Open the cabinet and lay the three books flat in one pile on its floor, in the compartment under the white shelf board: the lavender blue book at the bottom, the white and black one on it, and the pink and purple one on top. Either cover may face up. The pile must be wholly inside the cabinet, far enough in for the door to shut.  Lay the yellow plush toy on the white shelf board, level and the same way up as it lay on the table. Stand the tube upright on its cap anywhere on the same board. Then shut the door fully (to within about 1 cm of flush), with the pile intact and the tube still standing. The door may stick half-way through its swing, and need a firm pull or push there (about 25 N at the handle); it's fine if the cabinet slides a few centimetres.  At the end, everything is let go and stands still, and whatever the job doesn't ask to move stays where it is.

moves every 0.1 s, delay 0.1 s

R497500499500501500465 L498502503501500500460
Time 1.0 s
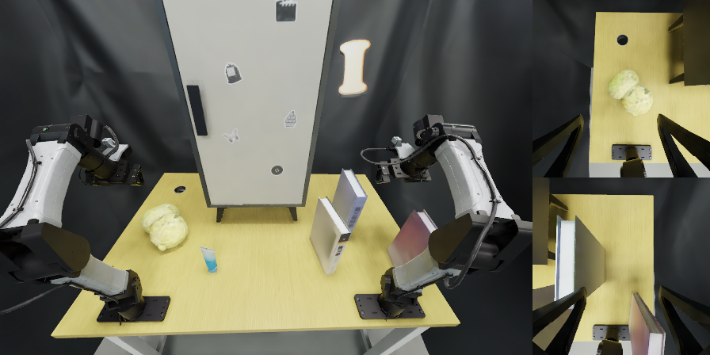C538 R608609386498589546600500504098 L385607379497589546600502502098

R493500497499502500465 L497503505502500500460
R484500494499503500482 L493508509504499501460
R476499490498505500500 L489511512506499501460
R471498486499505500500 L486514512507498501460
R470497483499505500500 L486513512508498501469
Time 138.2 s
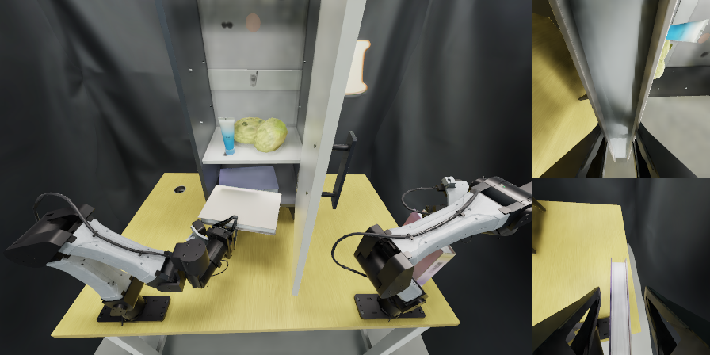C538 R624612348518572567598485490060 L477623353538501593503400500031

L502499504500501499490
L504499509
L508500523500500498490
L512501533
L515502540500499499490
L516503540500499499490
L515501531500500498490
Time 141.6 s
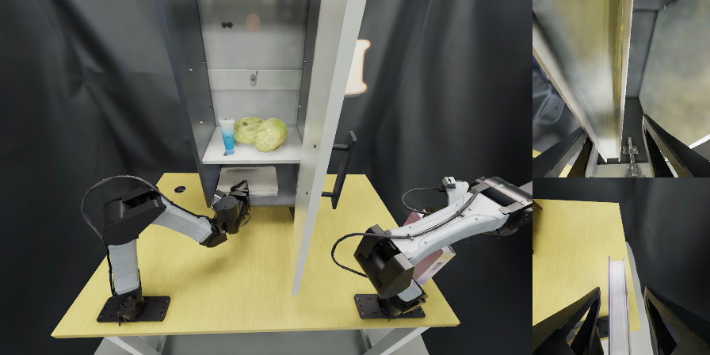C538 R625613348519573566598485488060 L481630401517498598498400498060

R507517502493504505500 L492512469497495503500
R505520504492503506500 L499513457497499504500
R506522505492503506500 L504507455498502504500
R507516503493503505500 L501502469
R507517504493503505500 L499501482498500505500
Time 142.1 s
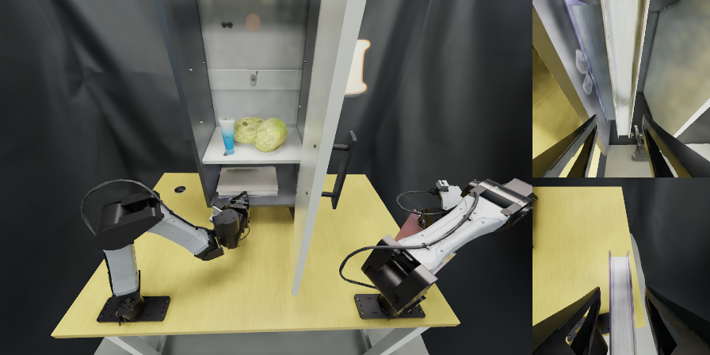C538 R624620349514580559599491489060 L482635388518501598502400500060

R506519505493502505500 L499501490497500508500
R502519506493500505500 L498495494497500507500
R502515504495500504500 L498490496498500505500
R503509503496500503500 L500488497498500503500
R502507503497500502500 L501488498499499502500
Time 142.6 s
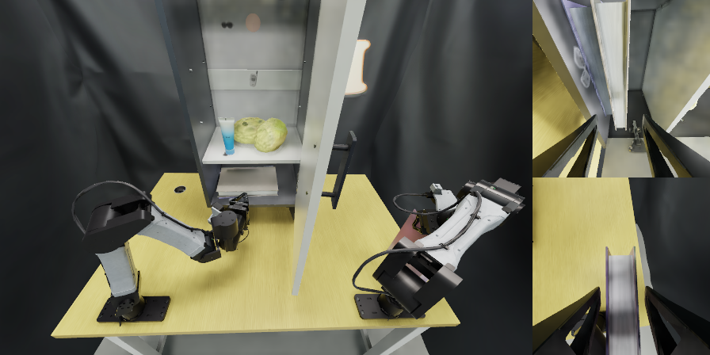C538 R625627351508585552599497490060 L481632386518501598504400501060

R501507503498500502500 L502489499
R501506503498500502500 L502491499
R501505502 L501490498499500501500
R501504502498499501500 L500489498
R501504502 L500488498500499500500
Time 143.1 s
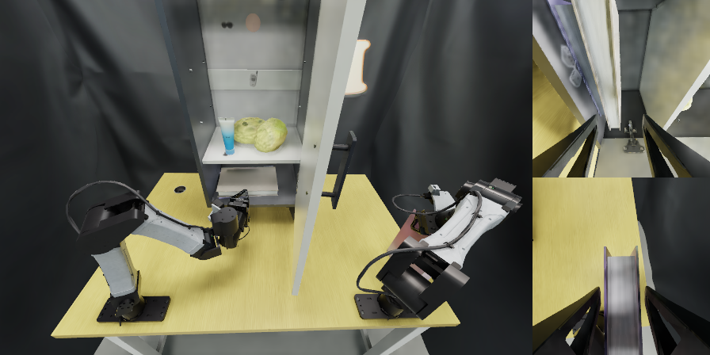C538 R624629351506586550600499490060 L482629386518501598503400500060

R501504502 L501490499
R501503501 L501494499
R501502501 L500496498
R501502501 L500497498
R501502501 L500498498
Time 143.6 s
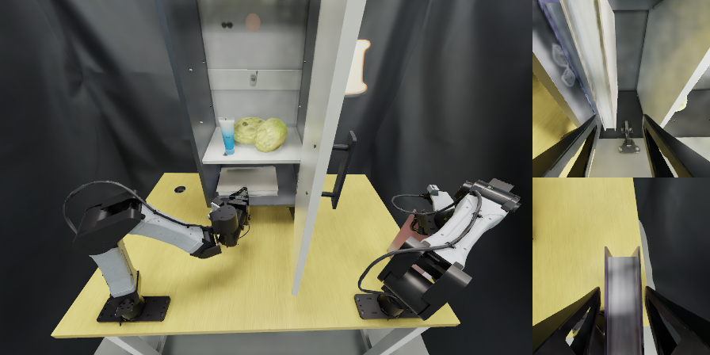C538 R624629352505587550600499491060 L482627386518500598501400500060

L500497498
L500498498
L500498498
hold
hold
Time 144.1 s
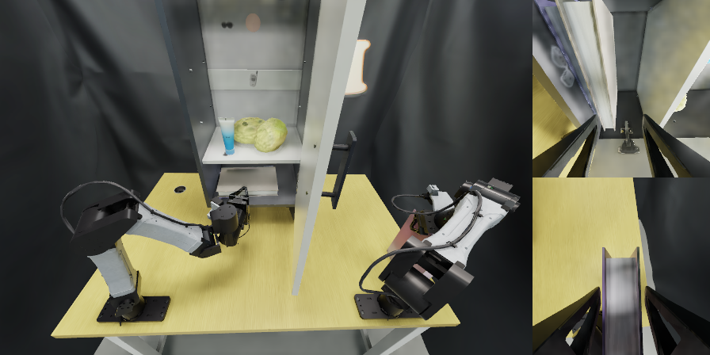C538 R624630352505587549600499491060 L482626386517501598502400500060

hold
hold
hold
hold
R500500500500500501460
R500500500500500501460
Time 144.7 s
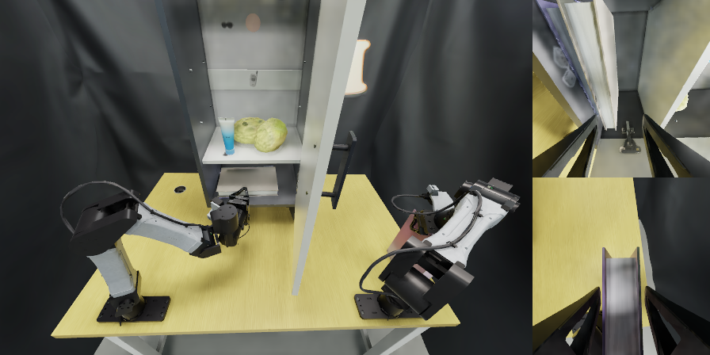C538 R624630352505587549600499491051 L482626386517501598503400501060

R500500500500500501460
R500499500500500501469
R500500500500500501469
R500499500500500501469
R499499499 L502499503500501499500
R498498499 L503500507500502499500
R495492498499500502490 L504500516500503499500
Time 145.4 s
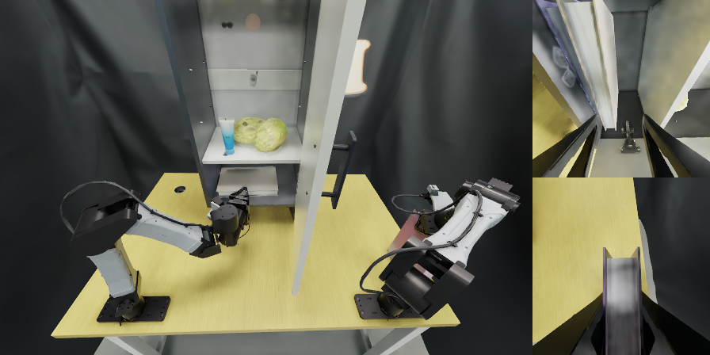C538 R624630352505587549600500491032 L482626386517501598503400500060

R494486496498500504490 L506502524500504500500
R494478500500499502490 L504505533499504501500
R492470503502498499490 L504510536498504502500
R486471508503494497490 L505514535498503504500
R479472512504491496490 L505515535498503504500
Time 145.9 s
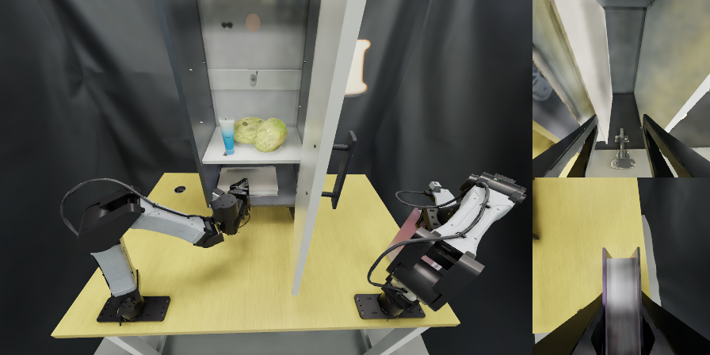C538 R624627353499589546600505493032 L482622395519499598500400499060

R475478515504488497490 L501515536498501503500
R475480515505488498490 L496515537498499503500
R475480514506488498490 L494515530497498503500
R475479513506488497490 L494515523497497503500
R473478512507488497490 L493516515497497503500
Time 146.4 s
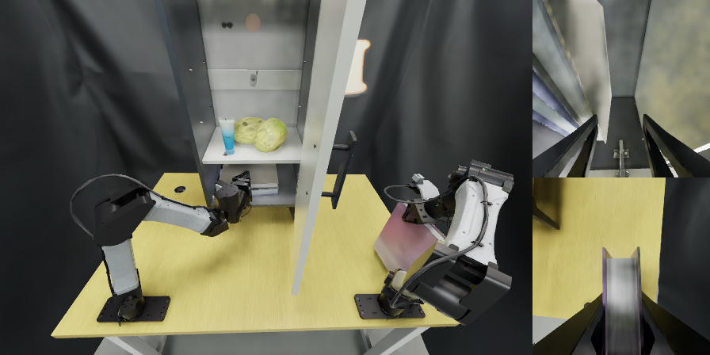C538 R613624357489589544599506513032 L483622405520498598499400498060

R473478511507488498490 L492515512498497503500
R473478508507489498490 L489515504498495502500
R473478507508488498490 L486514497498494502500
R472478506508488499490 L483515484498494502500
R472478504508488499490 L480515470498494502500
